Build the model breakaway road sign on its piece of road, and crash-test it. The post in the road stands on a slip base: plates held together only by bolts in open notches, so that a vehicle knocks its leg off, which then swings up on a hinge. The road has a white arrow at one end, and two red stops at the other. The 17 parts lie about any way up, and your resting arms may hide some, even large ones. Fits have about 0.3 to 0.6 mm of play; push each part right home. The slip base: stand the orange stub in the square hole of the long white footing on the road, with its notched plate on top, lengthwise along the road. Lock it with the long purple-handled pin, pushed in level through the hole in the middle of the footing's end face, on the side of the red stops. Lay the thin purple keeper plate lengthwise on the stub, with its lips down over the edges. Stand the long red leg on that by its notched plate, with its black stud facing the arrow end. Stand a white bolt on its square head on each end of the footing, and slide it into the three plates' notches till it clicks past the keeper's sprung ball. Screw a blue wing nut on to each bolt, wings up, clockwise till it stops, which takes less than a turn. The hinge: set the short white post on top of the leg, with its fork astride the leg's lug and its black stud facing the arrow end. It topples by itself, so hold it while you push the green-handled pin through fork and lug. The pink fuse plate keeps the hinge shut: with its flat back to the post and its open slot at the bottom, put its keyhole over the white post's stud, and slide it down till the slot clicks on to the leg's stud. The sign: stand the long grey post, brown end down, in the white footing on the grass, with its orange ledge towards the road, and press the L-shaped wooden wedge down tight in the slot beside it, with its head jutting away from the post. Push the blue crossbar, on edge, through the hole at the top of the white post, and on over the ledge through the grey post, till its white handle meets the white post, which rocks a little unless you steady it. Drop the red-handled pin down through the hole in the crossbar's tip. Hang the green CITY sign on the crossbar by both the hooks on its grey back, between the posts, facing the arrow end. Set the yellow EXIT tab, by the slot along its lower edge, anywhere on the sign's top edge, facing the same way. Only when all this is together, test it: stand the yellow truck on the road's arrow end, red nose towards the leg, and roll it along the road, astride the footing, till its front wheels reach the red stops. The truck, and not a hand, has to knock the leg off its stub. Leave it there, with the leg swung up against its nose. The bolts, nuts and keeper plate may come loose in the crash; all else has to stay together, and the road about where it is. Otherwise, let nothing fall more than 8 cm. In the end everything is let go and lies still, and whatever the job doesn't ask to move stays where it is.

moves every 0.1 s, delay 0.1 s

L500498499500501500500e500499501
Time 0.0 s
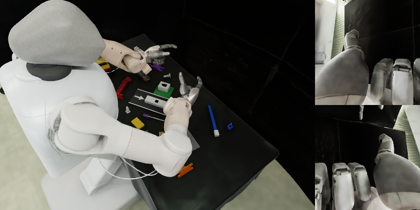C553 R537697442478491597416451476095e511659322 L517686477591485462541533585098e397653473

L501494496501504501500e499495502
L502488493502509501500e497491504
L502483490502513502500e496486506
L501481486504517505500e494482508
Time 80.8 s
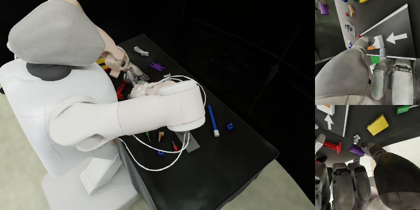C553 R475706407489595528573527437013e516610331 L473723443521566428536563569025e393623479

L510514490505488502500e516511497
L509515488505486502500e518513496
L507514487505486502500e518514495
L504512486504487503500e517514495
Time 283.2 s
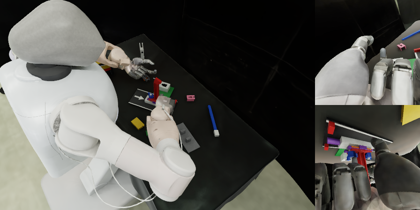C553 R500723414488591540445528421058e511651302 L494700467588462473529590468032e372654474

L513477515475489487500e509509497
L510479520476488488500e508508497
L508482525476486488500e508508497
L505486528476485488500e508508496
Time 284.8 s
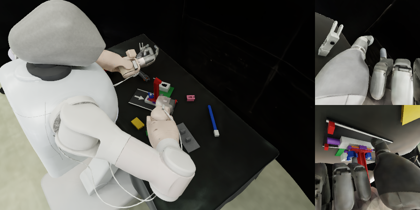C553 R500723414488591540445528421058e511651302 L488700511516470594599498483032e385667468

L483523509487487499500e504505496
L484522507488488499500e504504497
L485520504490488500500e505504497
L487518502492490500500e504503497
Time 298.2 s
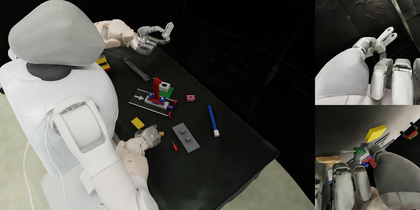C553 R486731384483579559403497476011e487659275 L508635444581449472548586482019e381663470

L502517502511496501490e499505497
L501519503512496501490e498505497
L501521503513496501490e497506496
L501522503514495501490e497507495
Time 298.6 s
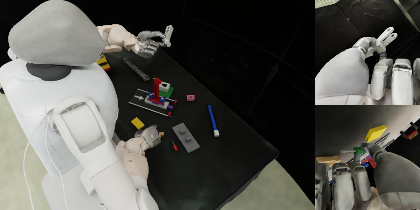C553 R486731384483579559403497476011e487659275 L509642446584455469548588500019e380665469

L500522503515495501490e497507495
L499522502517495501490e497507495
L499523501517495501490e497507495
L498523501517495501490e497508494
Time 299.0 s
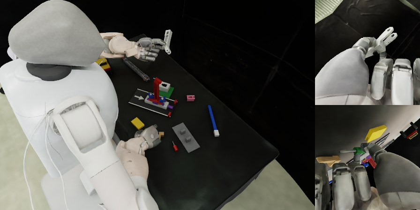C553 R486731384483579559403497476011e487659275 L509652447587464465546585525019e379668467

L497522500518495501490e496508494
L497521499519496501490e496508494
L497520498519496501490e496508493
L496519496519496500490e496507493
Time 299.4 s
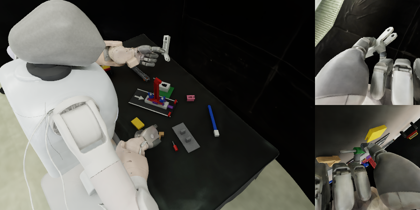C553 R486731384483579559403497476011e487659275 L508661447590476463542575552019e377671464

L495518495519497500490e495507493
L494517494518497500490e494507493
L494515493518497499490e495507493
L494513492518498499490e495506493
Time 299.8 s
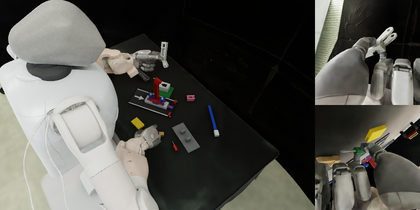C553 R486731384483579559403497476011e487659275 L505668445592486462539557573019e375675461

L493512490517498499490e495506493
L493511489517498499490e495506493
L493509489516499498490e495505494
L493508489514500498490e495505494
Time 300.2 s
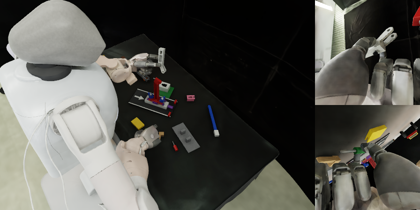C553 R486731384483579559403497476011e487659275 L503673441592495462537534586019e373677458

L494507489513500498490e496505494
L494506488512500498490e497504495
L494505489511500498490e497503496
L495504490510500499490e497503496
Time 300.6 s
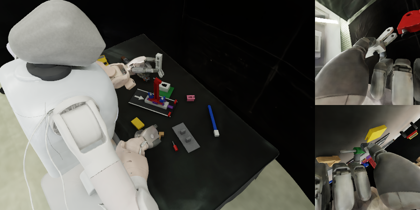C553 R486731384483579559403497476011e487659275 L500676436592500462538516591019e371679456

L496503491508500499490e498503496
L496502492506500498490e498502497
L497501494504500499490e499501498
L498501497503500499490e499501499
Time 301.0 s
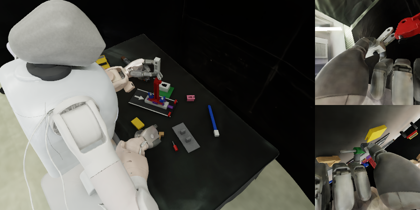C553 R486731384483579559403497476011e487659275 L498677433593503462538505592019e370680455

L499500499e500501499
hold
hold
hold
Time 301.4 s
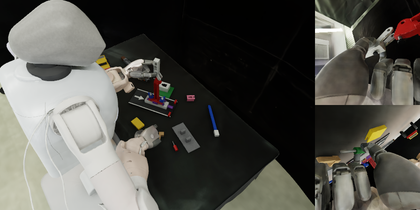C553 R486731384483579559403497476011e487659275 L498678432593503462538503593019e370680454

hold
R499500500499499501491e501499500
R498501501498498503491e504498501
R498502501498497505491e506496503
R497502501497496506491e509494503
R496502500496495508491e511492504
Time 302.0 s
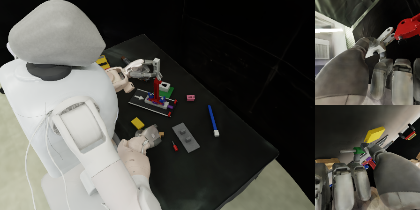C553 R485731385477579556404491473011e489658275 L498677432593503462538503593019e370680454

R496501499495495511491e512489504
R495499498495495512491e512487504
R495496498496495513491e512486504
R495493497497495515491e511484503
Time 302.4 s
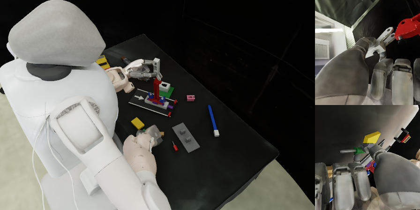C553 R482732384459577548409473467011e494653277 L498677432593502462538503593019e370680454

R496488497497496516491e509483501
R497485497498498517491e507483500
R497481499500499517491e505483499
R498478500501500516491e504484498
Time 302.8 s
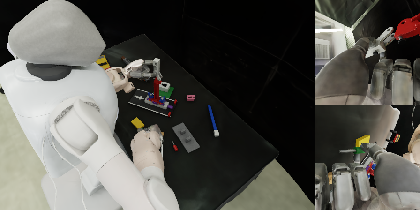C553 R480726383439566544421450465011e497646278 L498677432593502462538503593019e370680454

R499476501502501515491e502485497
R500475502504502514491e500487497
R500476503504502513492e499489497
R501479504504502511492e499492497
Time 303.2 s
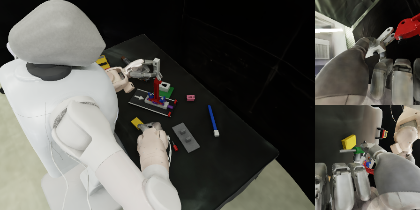C553 R480716383427549547433435464011e498640277 L498677432593502462538503593019e370680454

R501484503503501508492e499494498
R501490501502501504492e499496499
R500495500e499498499
R500498500
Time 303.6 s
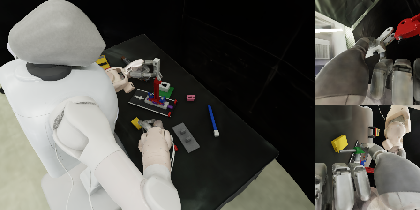C553 R480711384423540550439430463011e498638276 L498677432593502462538503593019e370680454

hold
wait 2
R501500502500500501492e501501502
R505501506499502503492e504504505
R509503511498504505492e507507508
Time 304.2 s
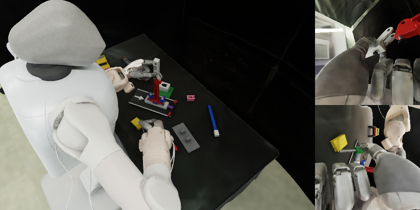C553 R481711384423539551439429464011e498638276 L498677432593502462538503593019e370680454

R512505516497506507492e509509512
R516505521497507509492e512511517
R519505526496508510492e514511521
R520505530495509512492e516510526
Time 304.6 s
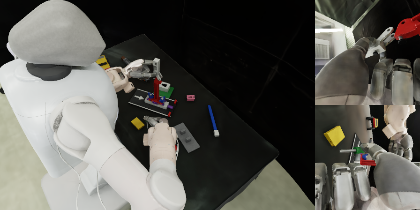C553 R487713392425533557445421473011e502642282 L498677432593502462538503593019e370680454

R521503534495509513492e517509530
R522500537495509513492e518506533
R521497539494509513492e517503536
R521494541494508513492e516500539
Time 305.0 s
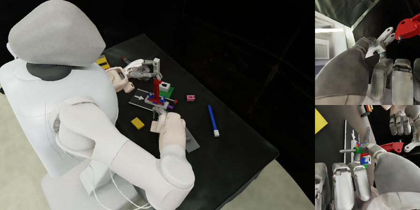C553 R497714407428523566459410487011e510645296 L498677432593502462538503593019e370680454

R520490543494508514492e515497541
R518485543494508513492e513493541
R516482543495507512492e511489541
R514478542496506512492e508487540
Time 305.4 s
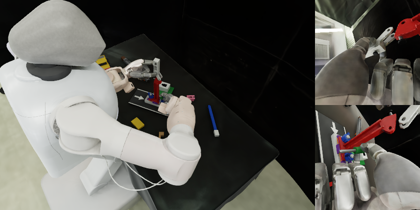C553 R506709425433515573478402500011e515643312 L498677432593502462538503593019e370680454

R511475540496505511492e505486537
R509474538497505509492e503485535
R507474533498504508492e501485530
R506476528498503507492e500486526
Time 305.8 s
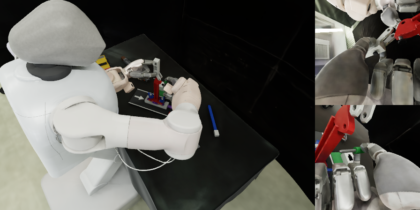C553 R511699442438508578494400506011e518637328 L498677432593502462538503593019e370680454

R503479523499502505492e499488520
R502484517500502504492e499491515
R501491509e499494508
R499497503e500498503
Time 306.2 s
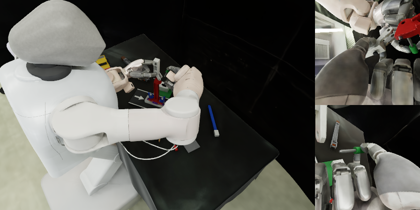C553 R513691450440504580502400507011e518633335 L498677432593502462538503593019e370680454

hold
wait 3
L500501499499500501490
L500503499
L500503499e495510487
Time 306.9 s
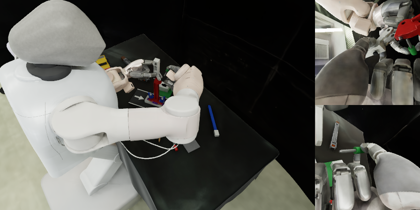C553 R513690451440504580502400507011e517633336 L498678432593503462538503593019e370680454

L500503499e494512483
L500505499499499501490
L501503500
hold
